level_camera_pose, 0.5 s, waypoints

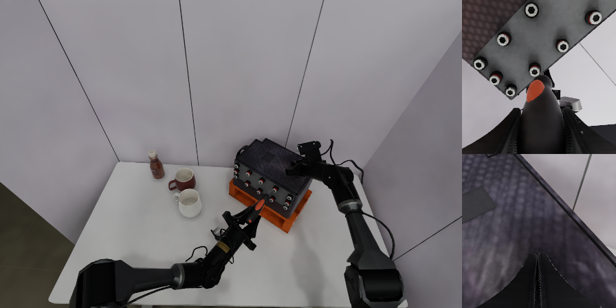R 251 637 544, -26 64 73, 94 1 33, 0. L 89 660 355, 63 -6 78, -60 -68 43, 32. Camera 901, 2 74 68, 100 -3 0
R563659386474564573594501533000 L522665339563494578440432543032

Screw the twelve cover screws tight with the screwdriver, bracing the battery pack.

R563661386474567570594501534000 L523666338563495578439435546000
